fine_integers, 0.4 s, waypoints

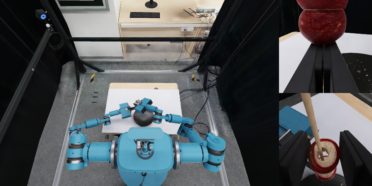R 450 71 210, 50 62 -61, 78 -63 0, 27. L 448 71 110, 27 -96 0, -96 -27 0, 1. Camera -99 18 1387, 49 2 -87, 1 -100 -1
45004,7091,21020,-22695,-10823,-11241,2723,44797,7059,11040,14125,-10695,14052,66

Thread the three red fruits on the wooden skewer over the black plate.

44791,6959,18569,-22768,-10863,-11214,2548,45101,7179,11286,14095,-10701,14157,0
